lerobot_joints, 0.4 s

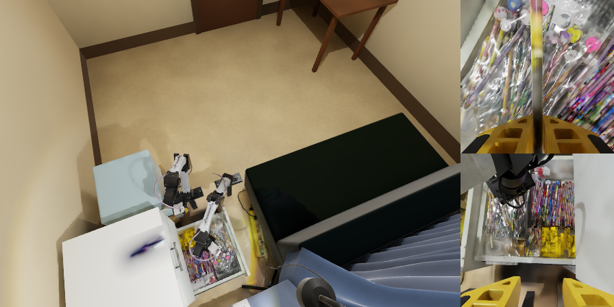R joints -26 63 94 -90 -15 -22, 199 -209 525, 57 1 -82, 1 -100 -1, 30. L joints -40 145 137 -82 -18 -73, 408 -113 260, 21 24 -95, 55 -83 -8, 5. Camera 609 -64 1914, -43 17 -89, 36 93 0
{"right_j1.pos": -25.8, "right_j2.pos": 62.6, "right_j3.pos": 94.1, "right_j4.pos": -89.7, "right_j5.pos": -14.5, "right_j6.pos": -21.5, "right_grip.pos": 32, "left_j1.pos": -40.2, "left_j2.pos": 144.5, "left_j3.pos": 136.9, "left_j4.pos": -82.0, "left_j5.pos": -18.2, "left_j6.pos": -72.7, "left_grip.pos": 5}

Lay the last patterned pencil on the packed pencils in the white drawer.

{"right_j1.pos": -25.8, "right_j2.pos": 62.6, "right_j3.pos": 94.1, "right_j4.pos": -89.7, "right_j5.pos": -14.5, "right_j6.pos": -21.5, "right_grip.pos": 32, "left_j1.pos": -43.6, "left_j2.pos": 152.0, "left_j3.pos": 145.5, "left_j4.pos": -77.4, "left_j5.pos": -17.1, "left_j6.pos": -60.6, "left_grip.pos": 0}
